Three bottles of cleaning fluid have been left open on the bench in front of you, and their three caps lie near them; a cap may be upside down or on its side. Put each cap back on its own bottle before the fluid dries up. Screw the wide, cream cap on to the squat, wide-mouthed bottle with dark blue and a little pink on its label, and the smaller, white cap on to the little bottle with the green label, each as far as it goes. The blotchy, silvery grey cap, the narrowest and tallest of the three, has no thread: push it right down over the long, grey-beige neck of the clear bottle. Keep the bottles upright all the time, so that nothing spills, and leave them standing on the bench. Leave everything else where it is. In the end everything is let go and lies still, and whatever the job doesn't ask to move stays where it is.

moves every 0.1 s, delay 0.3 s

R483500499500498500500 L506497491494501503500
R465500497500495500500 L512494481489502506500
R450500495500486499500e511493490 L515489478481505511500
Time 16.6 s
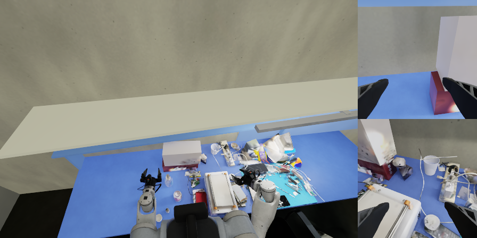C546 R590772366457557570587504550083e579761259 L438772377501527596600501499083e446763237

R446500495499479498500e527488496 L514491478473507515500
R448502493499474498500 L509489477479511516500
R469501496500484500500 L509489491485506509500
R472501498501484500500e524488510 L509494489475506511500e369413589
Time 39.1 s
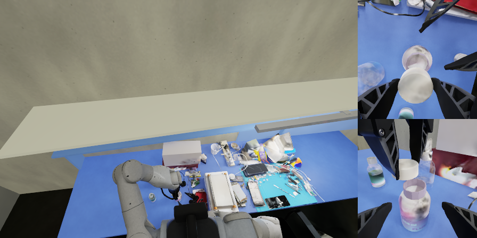C546 R491802334430534562567500575075e605745279 L478793340500600500523500403047e433667323

R482520515
R480522518
R482521517
R488516513
R492510510
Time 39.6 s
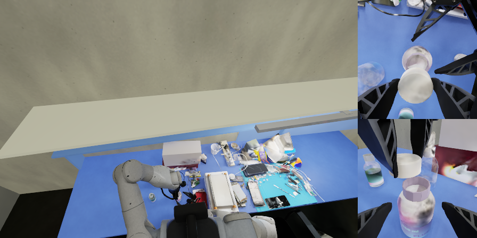C546 R487806337429534562566501575075e601749280 L478793340500600500523500403047e433667323

R496506506500500500470
R498502503500500500470
R500501502500500500483
R501501501500500500486
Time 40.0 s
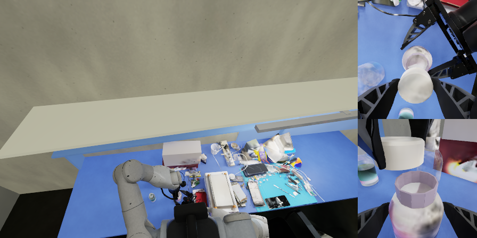C546 R481812342430534562566500575069e594754282 L478793340500600500523500403047e433667323

R501501501500500500486
R501501501500500499486
hold
hold
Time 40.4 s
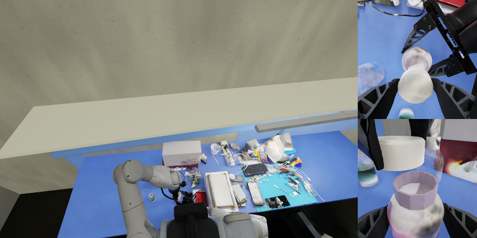C546 R481812343429534562566500575060e593754283 L478793340500600500523500403047e433667323

hold
L503501500
L505502500
L507502501
L507502501
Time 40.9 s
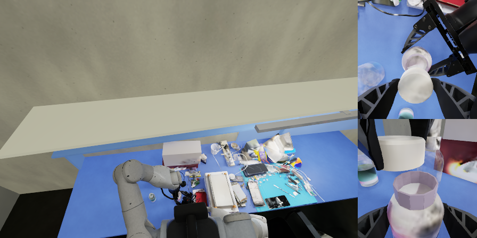C546 R481812343429534562566500575060e593754283 L478793340500600500523500403047e433667323

L506504501
L506505500
L506505500
L506504501
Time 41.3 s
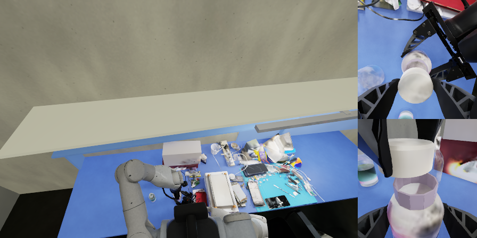C546 R481812343429534562566500575060e593754283 L481794341500600500523500403047e435668324

L504505501e507502503
L502507500e506502503
L500507500
L500507499
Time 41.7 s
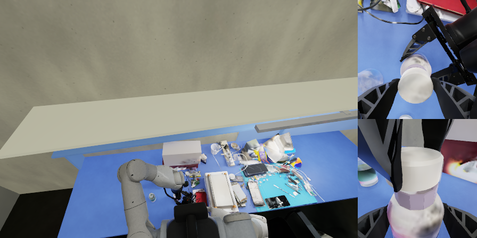C546 R481812343429534562566500575060e593754283 L483795341500600500523500403047e437670325

L500507499
L500505499
L500504499
L500505499
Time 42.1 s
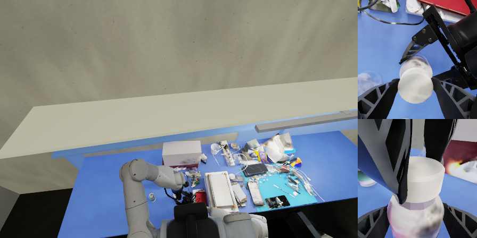C546 R481812343429534562566500575060e593754283 L483798341500600500523500403047e439671326

L500505499
L500504499
L500504499
L500504499
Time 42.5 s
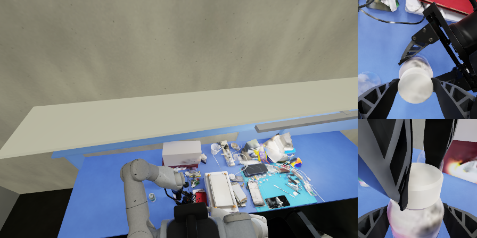C546 R481812343429534562566500575060e593754283 L483799341500600500523500403047e439672327

L500504499
L500504499
L500503499
L500500500
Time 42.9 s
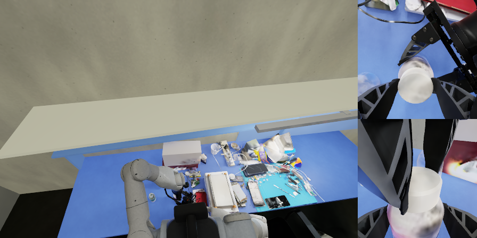C546 R481812343429534562566500575060e593754283 L483801341500600500523500403047e439673327

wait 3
L500500500500507500490
L500501500500514500490
L500503500500520500490
L500503500500525500490
L500500499500526500490
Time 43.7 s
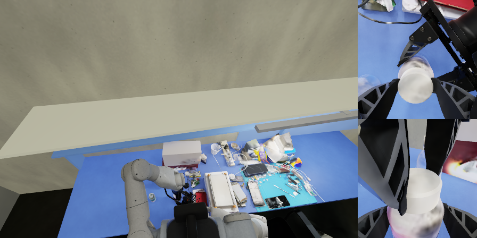C546 R481812343429534562566500575060e593754283 L483801341500600500516500401047e440672327

L499497500500526500490e505493498
L499497500500526500490e503494498
L500500500500525500490
L500502500500526500490
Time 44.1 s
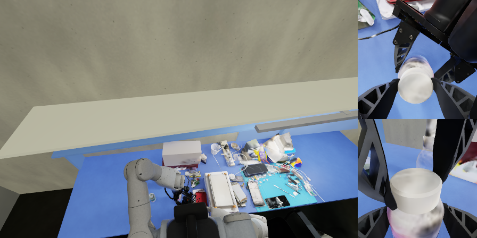C546 R481812343430534562566500575060e593754283 L483801341500600499479499402047e445670327

L499503500500526500490
L499502500500526500490
L499501500500526500490
L500504500500540499490
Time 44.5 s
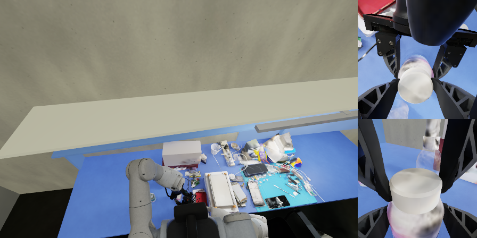C546 R481812343430534562566500575060e593754283 L483801341500600499443500418046e448667326

L499502499500530500490e506498500
L499504500500531500490
L499504499500528500490
L499502499500529500490e508498500
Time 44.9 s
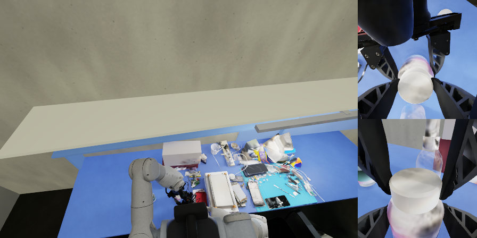C546 R481812343430534562566500575060e593754283 L483801341500600499421499439046e452665325

L500500500500500500490
R500502499 L500500500500500500490
L500499500500495500490
hold
